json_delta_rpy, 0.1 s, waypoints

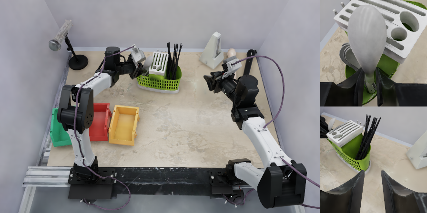R 368 -193 279, 86 50 -10, 51 -86 -1, 30. L 497 92 153, 46 -82 -34, -89 -44 -15, 16. Camera -152 11 975, 47 0 -88, 1 -100 0

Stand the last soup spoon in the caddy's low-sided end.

{"right": {"position": {"x": 0.5, "y": -0.3, "z": 0.6}, "rotation": {"roll": 0.1, "pitch": 0.5, "yaw": 0.3}, "grip": 0.36}, "left": {"position": {"x": 1.7, "y": 0.3, "z": 4.8}, "rotation": {"roll": -0.3, "pitch": -0.8, "yaw": 0.1}, "grip": 0.00}}
